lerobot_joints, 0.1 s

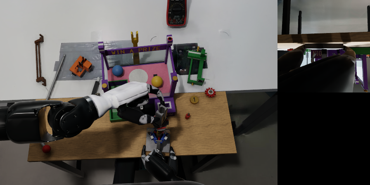R joints -25 -33 74 -28 -132 -2 35, 321 -52 9, 86 -10 -50, 11 99 0, 80, tips -5 68 171, -5 162 176, -16 97 119, -34 98 119, -51 98 109. L joints -95 49 -83 -28 -61 22 18, 351 -49 283, -35 -75 -56, 87 -48 9, 25, tips -14 94 170, -15 145 177, 1 103 122, 22 107 121, 38 110 118. Camera 149 -7 872, 40 1 -92, -3 -100 -3
{"right_j1.pos": -24.5, "right_j2.pos": -33.3, "right_j3.pos": 74.1, "right_j4.pos": -28.0, "right_j5.pos": -131.6, "right_j6.pos": -1.9, "right_j7.pos": 34.9, "right_grip.pos": 84, "right_thumb_x.pos": -5.1, "right_thumb_y.pos": 67.6, "right_thumb_z.pos": 170.8, "right_index_x.pos": -5.0, "right_index_y.pos": 162.2, "right_index_z.pos": 176.2, "right_middle_x.pos": -16.3, "right_middle_y.pos": 96.5, "right_middle_z.pos": 119.3, "right_ring_x.pos": -33.9, "right_ring_y.pos": 97.6, "right_ring_z.pos": 119.1, "right_little_x.pos": -50.8, "right_little_y.pos": 97.8, "right_little_z.pos": 108.7, "left_j1.pos": -94.8, "left_j2.pos": 48.6, "left_j3.pos": -83.0, "left_j4.pos": -27.7, "left_j5.pos": -61.0, "left_j6.pos": 22.3, "left_j7.pos": 18.5, "left_grip.pos": 27, "left_thumb_x.pos": -13.6, "left_thumb_y.pos": 93.7, "left_thumb_z.pos": 169.5, "left_index_x.pos": -14.6, "left_index_y.pos": 144.9, "left_index_z.pos": 176.5, "left_middle_x.pos": 1.1, "left_middle_y.pos": 103.1, "left_middle_z.pos": 121.6, "left_ring_x.pos": 21.8, "left_ring_y.pos": 106.8, "left_ring_z.pos": 120.8, "left_little_x.pos": 37.6, "left_little_y.pos": 109.9, "left_little_z.pos": 117.7}

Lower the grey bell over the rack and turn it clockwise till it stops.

{"right_j1.pos": -24.5, "right_j2.pos": -33.3, "right_j3.pos": 74.1, "right_j4.pos": -28.0, "right_j5.pos": -131.6, "right_j6.pos": -1.9, "right_j7.pos": 34.9, "right_grip.pos": 37, "right_thumb_x.pos": -5.0, "right_thumb_y.pos": 67.6, "right_thumb_z.pos": 170.8, "right_index_x.pos": -5.0, "right_index_y.pos": 161.4, "right_index_z.pos": 176.4, "right_middle_x.pos": -16.3, "right_middle_y.pos": 96.6, "right_middle_z.pos": 119.3, "right_ring_x.pos": -33.9, "right_ring_y.pos": 97.6, "right_ring_z.pos": 119.0, "right_little_x.pos": -50.8, "right_little_y.pos": 97.8, "right_little_z.pos": 108.7, "left_j1.pos": -97.9, "left_j2.pos": 48.3, "left_j3.pos": -90.0, "left_j4.pos": -27.5, "left_j5.pos": -61.7, "left_j6.pos": 17.5, "left_j7.pos": 21.1, "left_grip.pos": 0, "left_thumb_x.pos": -13.6, "left_thumb_y.pos": 93.7, "left_thumb_z.pos": 169.6, "left_index_x.pos": -14.6, "left_index_y.pos": 144.6, "left_index_z.pos": 176.5, "left_middle_x.pos": 1.1, "left_middle_y.pos": 103.1, "left_middle_z.pos": 121.5, "left_ring_x.pos": 21.8, "left_ring_y.pos": 106.8, "left_ring_z.pos": 120.8, "left_little_x.pos": 37.6, "left_little_y.pos": 109.9, "left_little_z.pos": 117.7}
